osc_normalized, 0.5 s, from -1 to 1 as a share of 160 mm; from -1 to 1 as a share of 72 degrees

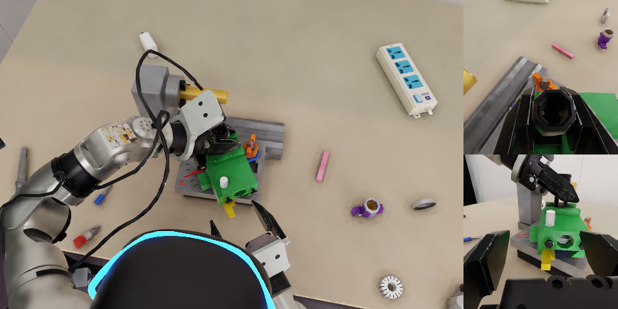R 229 10 132, 73 69 -1, 69 -73 0, 70. L 358 53 145, 52 -67 -53, -79 -61 1, 24. Camera 46 -38 710, 44 13 -89, 28 -96 0

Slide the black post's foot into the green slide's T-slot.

[0.000, 0.000, 0.000, 0.000, 0.000, 0.000, -0.72, 0.010, -0.006, -0.006, 0.006, -0.003, 0.005, 0.10]
